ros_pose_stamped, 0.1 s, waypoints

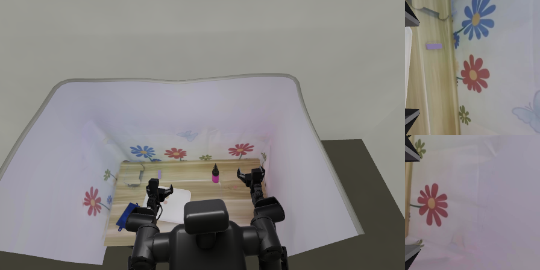R 401 -270 305, 95 -2 -30, -1 -100 5, 107. L 365 231 219, 82 -11 -56, -13 -99 0, 107. Camera -113 5 1388, 57 -2 -82, -6 -100 -2
right_pose: {position: {x: 0.4015, y: -0.2695, z: 0.3052}, orientation: {x: 0.806, y: 0.011, z: 0.592, w: 0.020}}
right_gripper: {position: 0.1066}
left_pose: {position: {x: 0.3650, y: 0.2313, z: 0.2192}, orientation: {x: 0.882, y: -0.060, z: 0.467, w: 0.030}}
left_gripper: {position: 0.1066}

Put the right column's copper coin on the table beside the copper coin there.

right_pose: {position: {x: 0.4014, y: -0.2695, z: 0.3054}, orientation: {x: 0.805, y: 0.010, z: 0.593, w: 0.020}}
left_pose: {position: {x: 0.3630, y: 0.2315, z: 0.2152}, orientation: {x: 0.887, y: -0.061, z: 0.456, w: 0.029}}
left_gripper: {position: 0.0670}
